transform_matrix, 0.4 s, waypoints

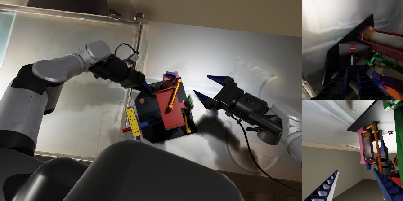R 461 -90 154, 32 79 -52, -92 39 3, 79. L 396 109 48, 6 -71 -70, 16 -69 71, 23. Camera 140 -1 973, 23 9 -97, 35 -94 0
right matrix: -0.230 -0.920 0.316 0.461 -0.468 0.389 0.793 -0.090 -0.853 0.034 -0.520 0.154; gripper: 0.079
left matrix: 0.985 0.162 0.060 0.396 0.156 -0.689 -0.708 0.109 -0.073 0.706 -0.704 0.048; gripper: 0.023

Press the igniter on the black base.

right matrix: -0.230 -0.921 0.316 0.461 -0.469 0.389 0.793 -0.090 -0.853 0.034 -0.521 0.154
left matrix: 0.984 0.144 0.106 0.392 0.176 -0.676 -0.715 0.140 -0.031 0.722 -0.691 0.072; gripper: 0.022
